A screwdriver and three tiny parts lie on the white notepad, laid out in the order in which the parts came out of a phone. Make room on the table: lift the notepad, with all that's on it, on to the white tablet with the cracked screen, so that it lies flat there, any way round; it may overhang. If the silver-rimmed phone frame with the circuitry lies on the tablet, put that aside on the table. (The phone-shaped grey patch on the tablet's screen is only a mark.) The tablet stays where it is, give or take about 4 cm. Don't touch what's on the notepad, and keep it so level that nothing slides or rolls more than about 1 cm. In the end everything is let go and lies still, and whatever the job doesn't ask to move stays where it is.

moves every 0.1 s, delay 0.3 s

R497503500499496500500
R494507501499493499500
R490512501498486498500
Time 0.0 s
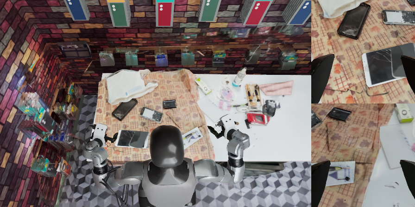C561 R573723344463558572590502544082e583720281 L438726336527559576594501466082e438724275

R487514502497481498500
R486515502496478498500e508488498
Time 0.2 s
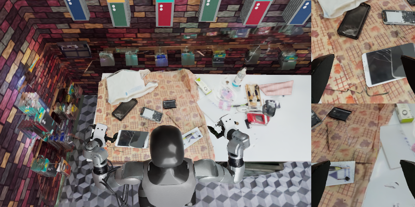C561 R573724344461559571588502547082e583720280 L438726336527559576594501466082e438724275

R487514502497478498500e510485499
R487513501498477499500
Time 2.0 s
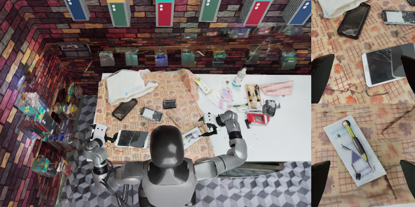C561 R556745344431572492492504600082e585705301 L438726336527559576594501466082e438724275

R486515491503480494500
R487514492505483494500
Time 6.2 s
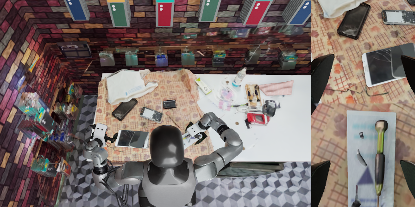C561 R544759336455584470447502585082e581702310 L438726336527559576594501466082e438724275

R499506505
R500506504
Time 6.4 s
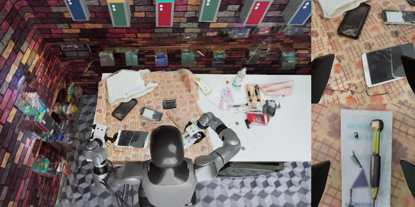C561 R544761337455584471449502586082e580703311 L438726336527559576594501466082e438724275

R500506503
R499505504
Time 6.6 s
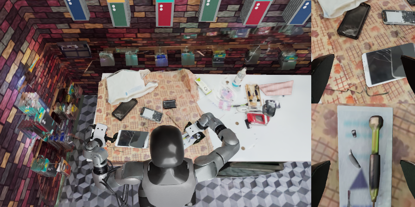C561 R544763337455584471449501586082e579704311 L438726336527559576594501466082e438724275

R499504505
R499504505
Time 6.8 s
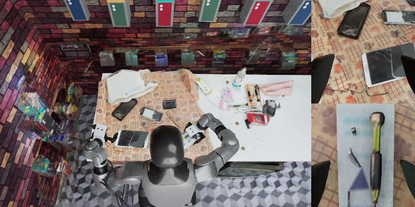C561 R544764337455584471449502586082e579705311 L438726336527559576594501466082e438724275

R499505505
R499502504
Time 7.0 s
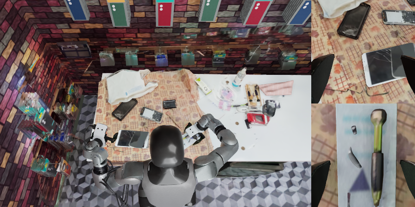C561 R544766337455584472449501586082e579706311 L438726336527559576594501466082e438724275

R499500504e498496504
R499498504e499494503
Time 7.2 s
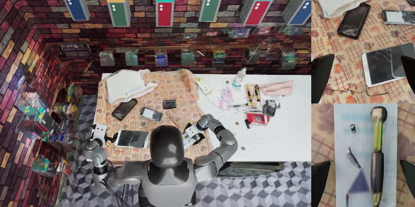C561 R544767337455585472449501586082e578707311 L438726336527559576594501466082e438724275

R500497503
R499497504
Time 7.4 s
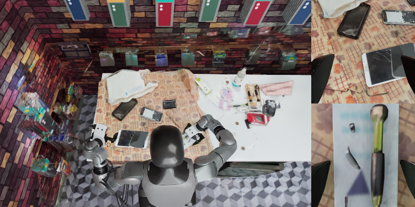C561 R544767337455585472448501586082e578707312 L438726336527559576594501466082e438724275

R500497504
R500497504
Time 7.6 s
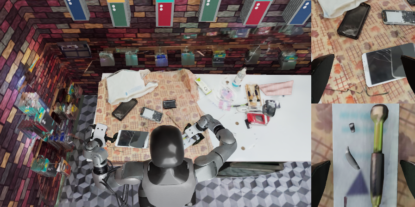C561 R544767337455584472448501585082e578706312 L438726336527559576594501466082e438724275

R499497504
R500497504
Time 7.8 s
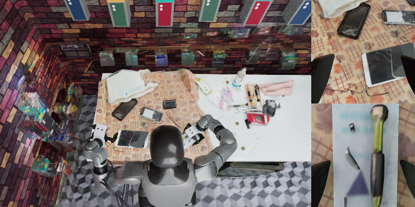C561 R544767337455585472448501585082e578706312 L438726336527559576594501466082e438724275

R500497504
R500497505
R500497504
R500497504
R499497504
R500497505
R500497504
R500497504
R499497504
R500497505
R500497504
R500497504
R499497504
R500497504
R500497504
R500497504
R500497505
R500496504501501500495
R500496504501501500495
R499496504501501500495
R498496503501500501495
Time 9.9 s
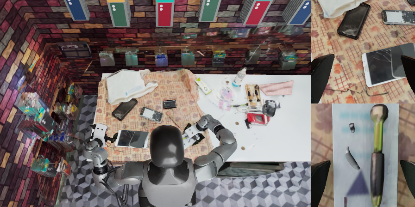C561 R544767337455585472448501586080e578706312 L438726336527559576594501466082e438724275

R499496504501500501495
R499496504501500501495
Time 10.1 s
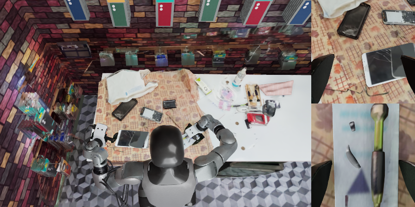C561 R544767337455585472449501586077e578706312 L438726336527559576594501466082e438724275

R499496504501500501495
R498496504501501501495
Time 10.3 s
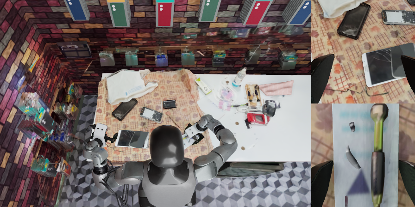C561 R544767337455585472449501586073e578706312 L438726336527559576594501466082e438724275

R497496504501501501495
R498494504501501501508
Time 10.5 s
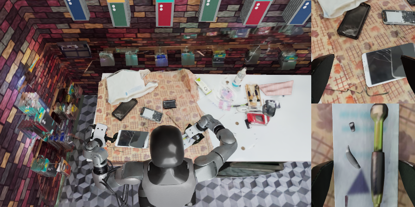C561 R544767337455585472448502586073e578706312 L438726336527559576594501466082e438724275

R498491504
R498486504
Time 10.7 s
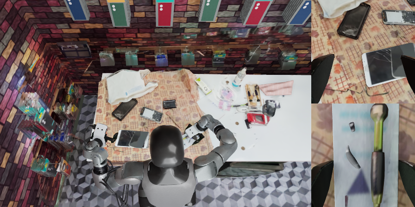C561 R544767337455585472449502586073e578706312 L438726336527559576594501466082e438724275

R497482504
R497480505
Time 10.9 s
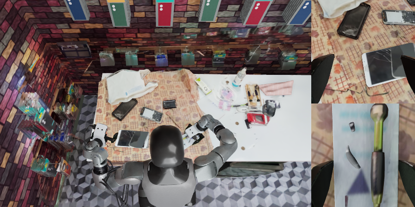C561 R545767337455585472449502586073e578705312 L438726336527559576594501466082e438724275

R496479505
R496481506502500502500
